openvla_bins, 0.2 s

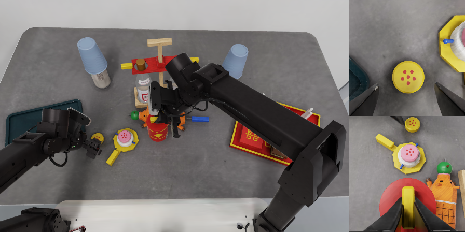R -50 9 650, -58 42 69, -10 -89 45, 12. L -281 79 741, 19 5 98, 88 44 -20, 63. Camera 747, 3 -46 -89

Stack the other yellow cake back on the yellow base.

128 128 128 128 128 128 0 129 128 133 128 128 128 178
